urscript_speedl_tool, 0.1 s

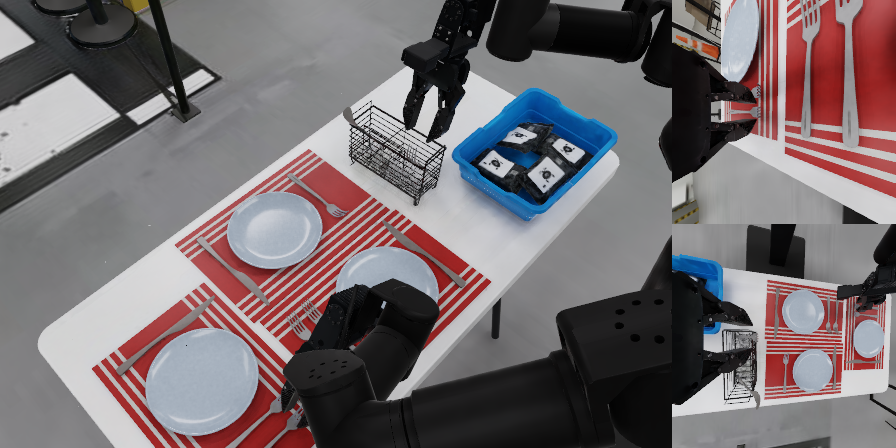R 155 831 835, -21 96 -20, -73 -2 68, 43. L -76 1032 361, -39 84 -38, 71 0 -71, 33. Camera 1059, -1 80 59, 100 1 0

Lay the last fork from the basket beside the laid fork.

speedl(in_tool([-0.001, 0.004, 0.014, 0.08, -0.09, -0.02]), a=5) # right
rq_move(149) # right
speedl(in_tool([-0.020, -0.005, -0.074, 0.00, 0.00, 0.00]), a=5) # left
rq_move(174) # left
